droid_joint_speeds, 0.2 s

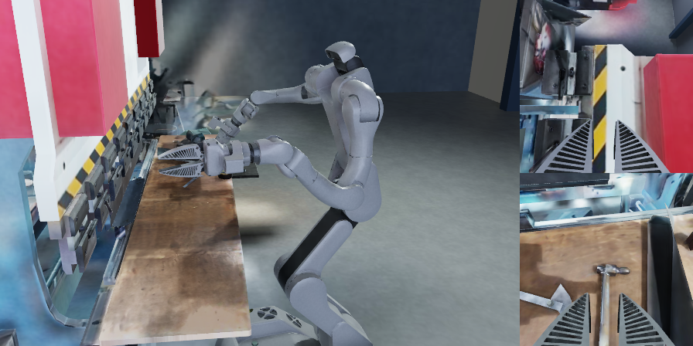R joints -128 -55 52 -109 81 -44 -14, 260 -639 69, 62 -22 -75, -34 -94 -1, 40. L joints 70 3 -20 -131 -102 8 43, 521 374 399, 100 10 0, 0 0 100, 30. Base. Camera 610 1672 838, -25 -91 -34, -96 27 0

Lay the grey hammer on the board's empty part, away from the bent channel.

[0.10, 0.08, -0.07, 0.02, -0.14, -0.03, 0.07, 0.65, 0.00, 0.00, 0.00, 0.00, 0.01, -0.02, 0.00, 0.73, 0.000, 0.000, 0.00]
